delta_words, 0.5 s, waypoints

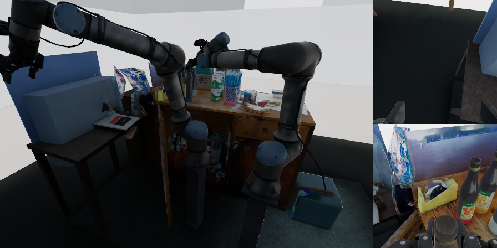R 23 200 1275, -60 56 57, 71 3 71, 28. L -623 156 680, -51 86 7, 18 3 98, 88. Camera 1201, 0 45 89, 100 0 0

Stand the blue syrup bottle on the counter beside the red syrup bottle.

R right 5 down 12 away 131 tipaway 1 cw 2 tipright 1 close 28 L right 0 tipaway 0
